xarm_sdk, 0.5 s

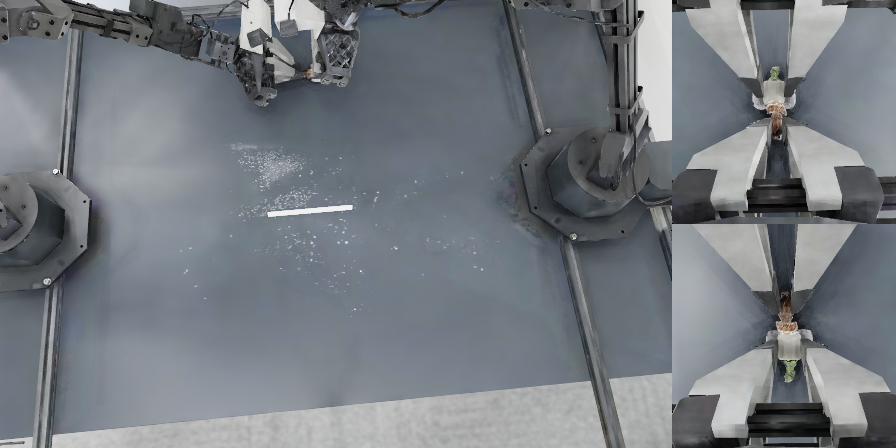R 275 -39 23, -1 39 -92, 100 0 -1, 17. L 272 7 18, 1 -83 -56, -100 -1 -1, 8. Camera -277 -25 828, 29 -2 -96, -9 -100 -1
right.set_servo_cartesian([275.0, -39.0, 22.6, -179.5, -22.7, 90.1])
right.set_gripper_position(228)
left.set_servo_cartesian([272.3, 7.2, 17.6, -178.8, -55.9, -90.7])
left.set_gripper_position(107)

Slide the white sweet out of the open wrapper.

right.set_servo_cartesian([274.4, -44.0, 38.2, -179.3, -22.7, 89.8])
right.set_gripper_position(139)
left.set_servo_cartesian([271.8, 19.9, 34.1, -178.7, -56.0, -90.8])
left.set_gripper_position(279)
